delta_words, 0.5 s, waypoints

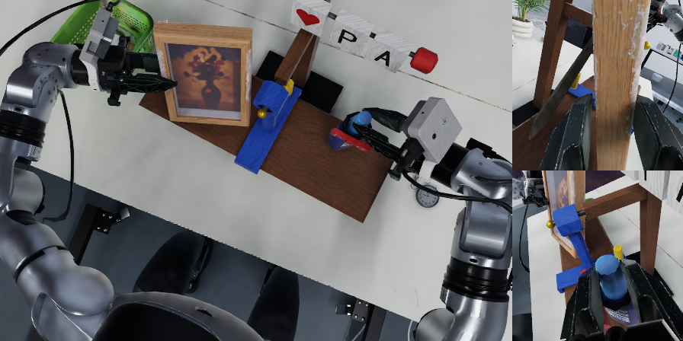R 139 588 179, -76 33 56, 59 -1 81, 19. L -118 628 257, 100 0 -9, -8 -37 -92, 27. Camera 833, 0 98 19, 100 0 0

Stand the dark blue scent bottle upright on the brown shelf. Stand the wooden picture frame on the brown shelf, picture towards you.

R right 4 down 16 away 1 cw 1 close 19 L left 3 down 15 tipaway 0 close 27
